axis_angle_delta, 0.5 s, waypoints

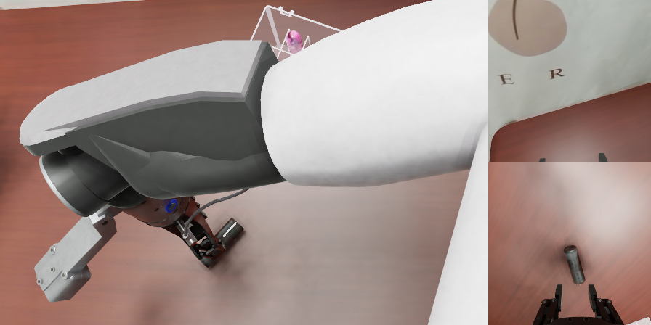R 286 -5 82, 3 -5 -100, 82 57 0, 34. L 471 325 166, 80 -20 -57, -27 -96 -4, 70. Camera 146 -203 707, 33 23 -92, 8 -97 -22

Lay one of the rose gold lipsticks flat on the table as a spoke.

right position: 11.3 -8.2 2.4; rotation: 0.06 -0.01 -1.00 32.0; gripper: 3.4
